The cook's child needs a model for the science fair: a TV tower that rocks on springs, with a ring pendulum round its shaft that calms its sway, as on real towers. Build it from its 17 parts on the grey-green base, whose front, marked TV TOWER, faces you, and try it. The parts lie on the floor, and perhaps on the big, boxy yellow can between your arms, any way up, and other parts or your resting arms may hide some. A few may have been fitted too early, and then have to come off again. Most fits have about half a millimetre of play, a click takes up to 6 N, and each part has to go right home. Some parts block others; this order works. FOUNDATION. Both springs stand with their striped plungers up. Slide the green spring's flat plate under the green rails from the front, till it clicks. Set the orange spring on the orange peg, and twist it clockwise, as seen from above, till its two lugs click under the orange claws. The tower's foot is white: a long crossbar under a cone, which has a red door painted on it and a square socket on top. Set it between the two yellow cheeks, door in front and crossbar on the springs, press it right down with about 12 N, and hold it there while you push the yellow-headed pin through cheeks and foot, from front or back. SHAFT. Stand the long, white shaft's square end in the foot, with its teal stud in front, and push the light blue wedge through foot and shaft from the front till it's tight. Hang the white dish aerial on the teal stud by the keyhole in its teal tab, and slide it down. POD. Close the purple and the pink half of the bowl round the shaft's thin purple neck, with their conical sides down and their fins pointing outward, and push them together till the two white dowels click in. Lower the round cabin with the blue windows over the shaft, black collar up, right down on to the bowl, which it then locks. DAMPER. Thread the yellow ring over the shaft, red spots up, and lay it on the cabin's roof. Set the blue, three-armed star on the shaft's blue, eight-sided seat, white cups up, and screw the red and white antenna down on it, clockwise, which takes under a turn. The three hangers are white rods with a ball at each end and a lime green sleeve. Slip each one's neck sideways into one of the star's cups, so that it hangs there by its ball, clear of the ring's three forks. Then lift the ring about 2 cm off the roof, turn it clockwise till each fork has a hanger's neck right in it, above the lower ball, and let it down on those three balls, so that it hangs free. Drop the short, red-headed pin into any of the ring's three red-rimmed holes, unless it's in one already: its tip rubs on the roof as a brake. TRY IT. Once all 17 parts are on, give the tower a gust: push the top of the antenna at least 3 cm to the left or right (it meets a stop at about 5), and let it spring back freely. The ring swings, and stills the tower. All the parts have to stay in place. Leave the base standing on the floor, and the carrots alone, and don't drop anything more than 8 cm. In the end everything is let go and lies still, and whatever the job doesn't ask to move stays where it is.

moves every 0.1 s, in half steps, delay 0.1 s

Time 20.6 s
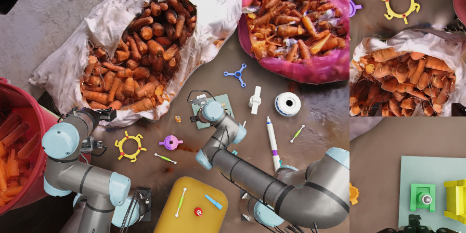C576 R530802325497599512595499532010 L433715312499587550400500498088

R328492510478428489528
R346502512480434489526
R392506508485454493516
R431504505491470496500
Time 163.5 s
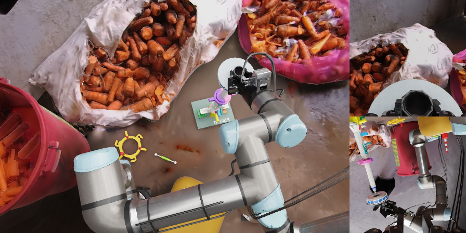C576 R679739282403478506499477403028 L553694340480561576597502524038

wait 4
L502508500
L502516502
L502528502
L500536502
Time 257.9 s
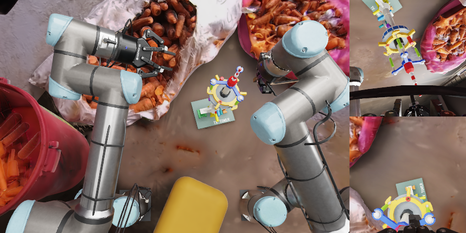C576 R565688334500600507509507401000 L499671337586551500520467592041

R461506545484466500500
R478516526490480500500
R489512514494490499500
R494508507
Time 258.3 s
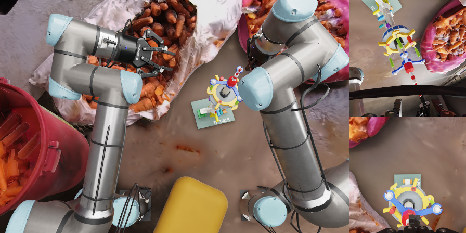C576 R560688339500600500523500403000 L499671337586551500520467592041

R497504503
R498504502
hold
hold
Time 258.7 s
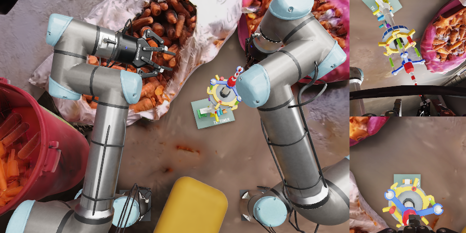C576 R560689340500600499524499403000 L499671337586551500520467592041

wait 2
R490500498
R480500496
R471500493
R465500492
R461500491
R459498491
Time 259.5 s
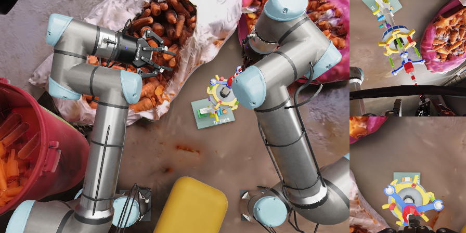C576 R556689339500600499524499403000 L499671337586551500520467592041

R459498491
R459498491
R459498489
R459498489
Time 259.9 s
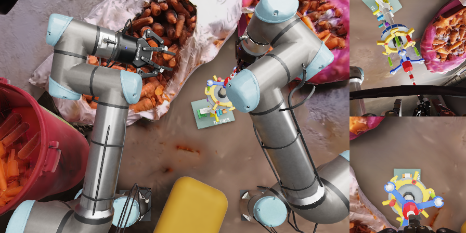C576 R552689338500600499524499403000 L499671337586551500520467592041

R459500489
R459500489
R469500493
R479498495
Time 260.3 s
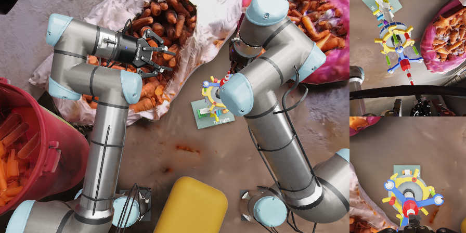C576 R547689336500600499524499403000 L499671337586551500520467592041

R488498497
R494498499
hold
hold
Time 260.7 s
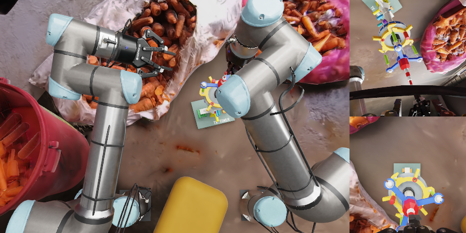C576 R545689336500600499524499403000 L499671337586551500520467592041

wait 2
R500468500
R500438500
R509420469500500500523
R516414436500500500523
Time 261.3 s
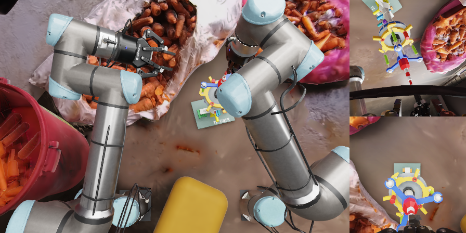C576 R545685336500600500524500403000 L499671337586551500520467592041

R526422403500500500540
R531434382500500500540
R531444380502500500540
R530454386502500500536
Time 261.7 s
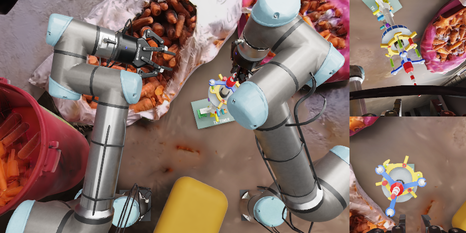C576 R548675325500600500524500403034 L499671337586551500520467592041

R523470417500500500526
R516482446500500500519
R511490470500500500512
R505496485
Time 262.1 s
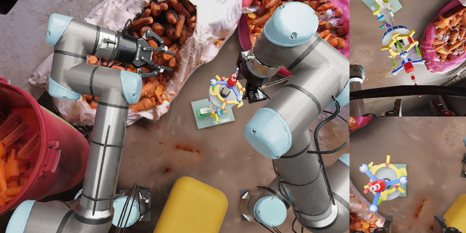C576 R550672315500600500524500403060 L499671337586551500520467592041

R504498493
R503498497
hold
hold
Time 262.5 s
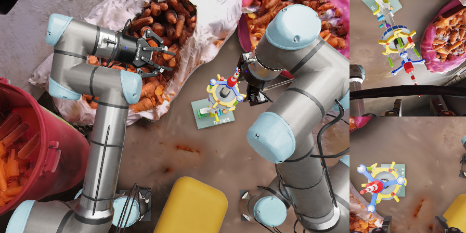C576 R550672314500600500524500403060 L499671337586551500520467592041

hold
hold
hold
hold
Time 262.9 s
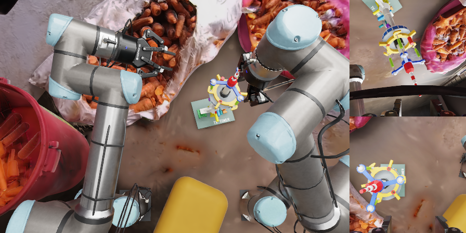C576 R551672314500600500524500403060 L499671337586551500520467592041

hold
hold
hold
hold
